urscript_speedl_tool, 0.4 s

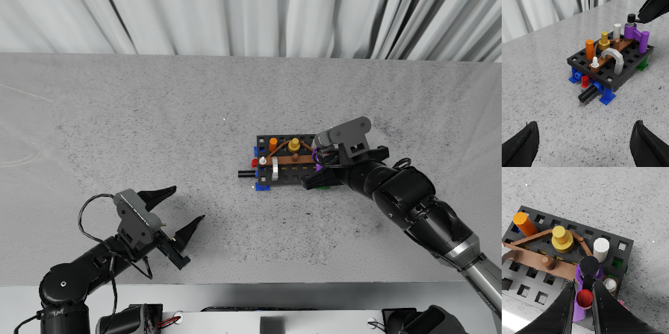R 154 598 261, -27 75 61, 92 1 40, 11. L -121 580 154, 64 37 67, 71 4 -70, 70. Camera 740, 0 93 37, 100 0 0

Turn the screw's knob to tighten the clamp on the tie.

speedl(in_tool([0.043, -0.024, 0.045, 0.01, 0.00, 0.00]), a=5) # right
rq_move(255) # right
speedl(in_tool([0.000, 0.000, 0.000, 0.00, 0.00, 0.00]), a=5) # left
rq_move(76) # left
